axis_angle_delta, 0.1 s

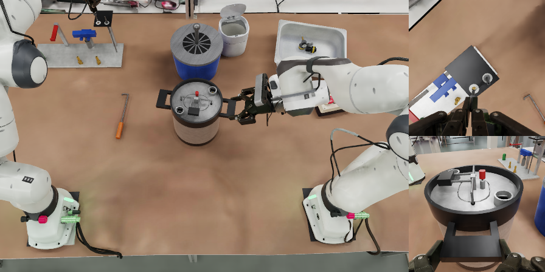R 321 -153 190, 14 84 -53, 99 -16 0, 77. L 719 381 299, 0 0 -100, -64 -77 0, 6. Camera -288 -23 1250, 42 -2 -91, -2 -100 2

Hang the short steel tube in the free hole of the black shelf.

right position: 0.0 0.0 0.0; rotation: -0.74 0.14 0.66 0.1; gripper: 3.8
left position: 0.0 0.0 0.0; rotation: -0.04 -0.31 -0.95 0.1; gripper: 0.0
